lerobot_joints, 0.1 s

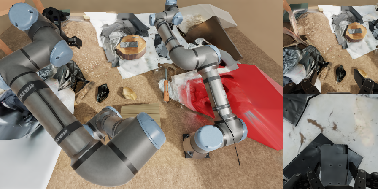R joints -74 -161 -22 -87 90 -22, 897 -186 14, 0 0 -100, 62 -79 0, 72. L joints -45 -54 -110 -85 69 42, 380 360 416, 48 -3 -88, -2 -100 2, 88. Camera -194 39 1002, 48 -2 -88, -1 -100 2
{"right_j1.pos": -74.1, "right_j2.pos": -161.3, "right_j3.pos": -22.1, "right_j4.pos": -86.7, "right_j5.pos": 90.0, "right_j6.pos": -22.2, "right_grip.pos": 82, "left_j1.pos": -45.4, "left_j2.pos": -53.7, "left_j3.pos": -110.4, "left_j4.pos": -85.4, "left_j5.pos": 69.1, "left_j6.pos": 41.7, "left_grip.pos": 100}

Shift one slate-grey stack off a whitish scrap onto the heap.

{"right_j1.pos": -74.1, "right_j2.pos": -161.6, "right_j3.pos": -22.3, "right_j4.pos": -86.3, "right_j5.pos": 90.0, "right_j6.pos": -22.1, "right_grip.pos": 82, "left_j1.pos": -45.4, "left_j2.pos": -53.7, "left_j3.pos": -110.4, "left_j4.pos": -85.4, "left_j5.pos": 69.1, "left_j6.pos": 41.7, "left_grip.pos": 100}
